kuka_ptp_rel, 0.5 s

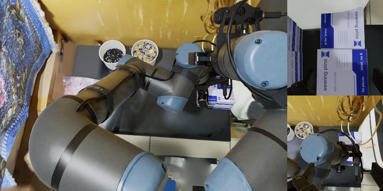R joints -41 -55 -111 -86 70 42, 371 -143 442, 46 0 -89, 4 -100 2, 88. L joints -114 -109 -117 -36 72 64, 414 -186 83, 0 -34 -94, -100 -1 0, 87. Camera 69 -3 1028, 32 5 -95, 8 -100 -3

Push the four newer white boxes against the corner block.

L: PTP_REL {A1 0.65, A2 4.39, A3 0.11, A4 -7.61, A5 -1.47, A6 9.21}
L: GRIP(56.6)
